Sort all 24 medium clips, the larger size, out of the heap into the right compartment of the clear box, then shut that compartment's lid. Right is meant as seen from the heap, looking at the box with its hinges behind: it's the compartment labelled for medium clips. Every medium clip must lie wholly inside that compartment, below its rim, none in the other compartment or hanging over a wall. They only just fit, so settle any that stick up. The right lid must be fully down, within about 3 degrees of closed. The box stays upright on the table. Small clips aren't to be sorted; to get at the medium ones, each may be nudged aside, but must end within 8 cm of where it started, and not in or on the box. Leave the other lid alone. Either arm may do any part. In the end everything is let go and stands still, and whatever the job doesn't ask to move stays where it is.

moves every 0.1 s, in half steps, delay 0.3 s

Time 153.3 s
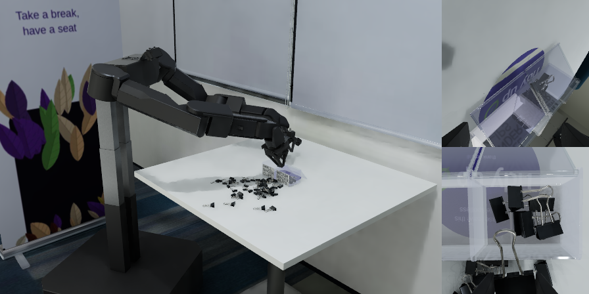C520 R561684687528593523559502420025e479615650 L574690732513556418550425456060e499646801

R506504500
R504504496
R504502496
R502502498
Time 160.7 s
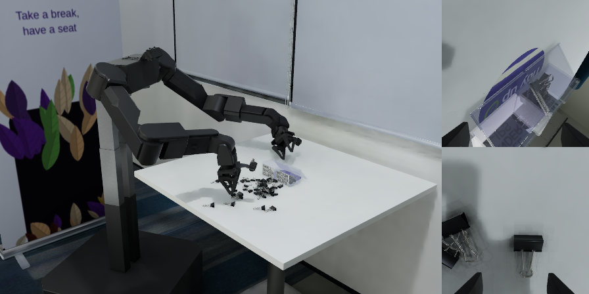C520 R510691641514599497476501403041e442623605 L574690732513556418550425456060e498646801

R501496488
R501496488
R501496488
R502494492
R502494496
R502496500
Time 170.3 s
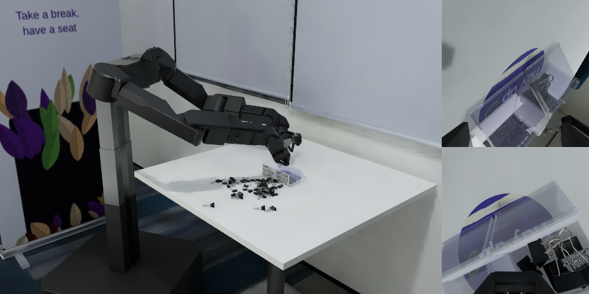C520 R568685695546580540521534408024e476625650 L574690732513556418550425456060e499646801

R499514518
R499508512498498500514
R498504508498500500505
R499502510
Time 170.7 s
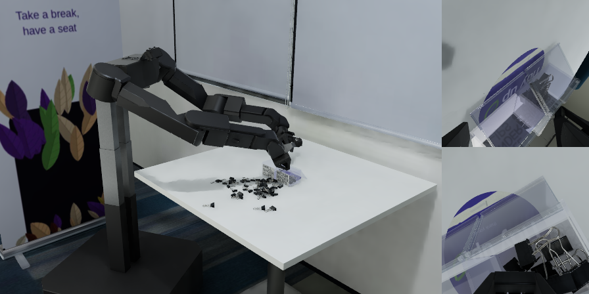C520 R569689694546580540520535408024e476625652 L574690732513556418550425456060e499646801

R497500512
R496492508
R494486506
R492474498
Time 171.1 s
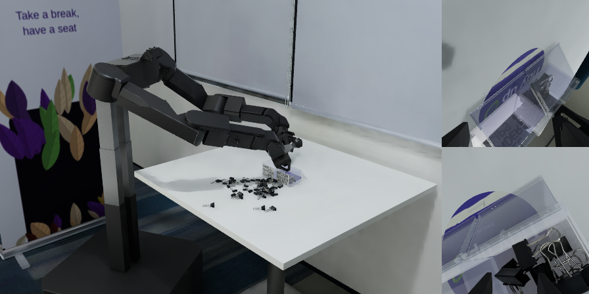C520 R569689693546580539518534408028e476626652 L574690732513556418550425456060e499646801

R491468482
R474462467498498500500
R458458464496498502500
R461460474
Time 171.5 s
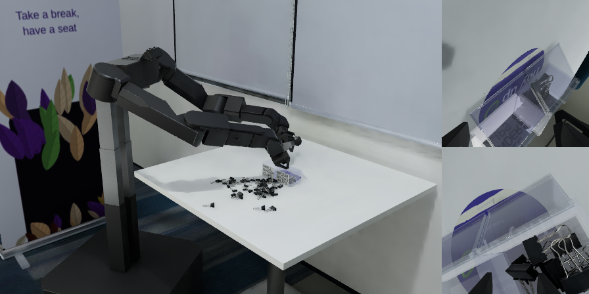C520 R567687693545580539519534408028e474626648 L574690732513556418550425456060e499646801

R455474480496496502513
R445490477492498508513e475490449
R437496477490498509507
R461500476490498505500
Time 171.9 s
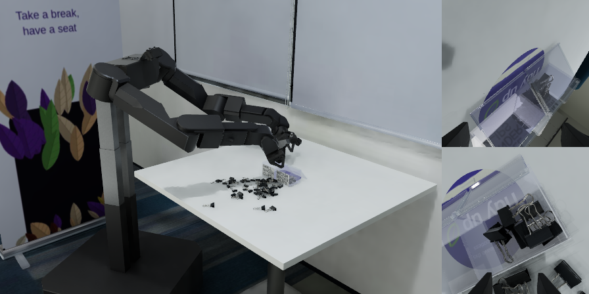C520 R560682685544583535516531406031e470625636 L574690732513556418550425456060e499646801

R463494480494496502500
R451498475492498506500
R438498463490498507500
R460502468492500502500
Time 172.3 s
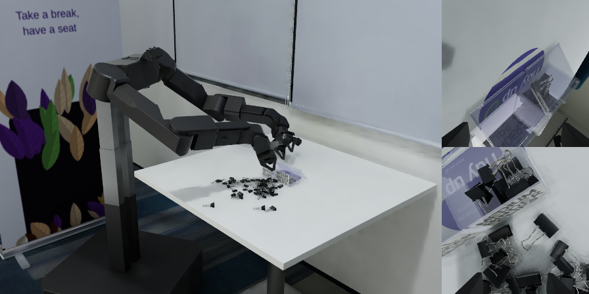C520 R550682679538587531513528405040e464624626 L574690732513556418550425456060e499646801

R457504478494498502500
R445508479494498506500
R432508466492498506500
R458508466494500504500
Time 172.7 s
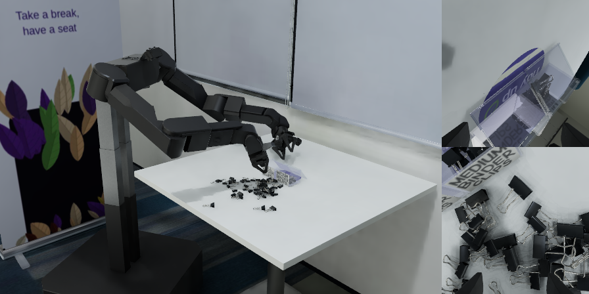C520 R541682672536590526511523403040e458623619 L574690732513556418550425456060e499646801

R459504476496498504500
R449504477494498504500
R432506466492498506500
R454508466494500506500
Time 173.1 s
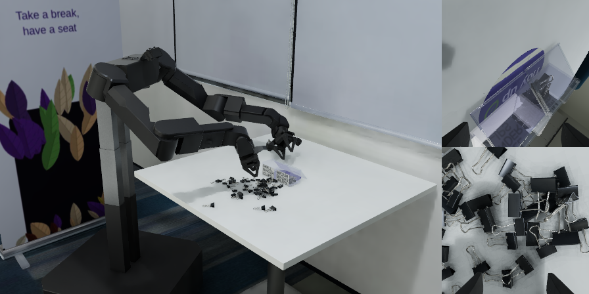C520 R532683665532592522509521403040e452623612 L574690732513556418550425456060e499646801

R459506474494500504500
R449504475494500504500
R432506464492498506500
R454508466494500504500
